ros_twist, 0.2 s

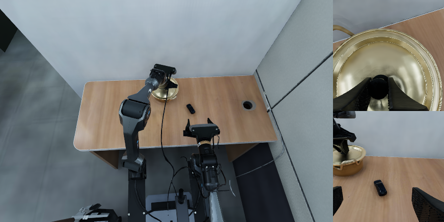R 180 -154 147, 95 0 -32, 0 -100 2, 91. L 438 3 89, 40 -13 -91, -31 -95 -1, 23. Camera -171 11 931, 47 -1 -88, -4 -100 -1

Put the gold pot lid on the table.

right_twist: {linear: {x: 0.015, y: 0.010, z: 0.006}, angular: {x: 0.10, y: 0.12, z: 0.00}}
right_gripper: {position: 0.091}
left_twist: {linear: {x: 0.005, y: 0.000, z: 0.025}, angular: {x: 0.00, y: 0.00, z: 0.00}}
left_gripper: {position: 0.000}
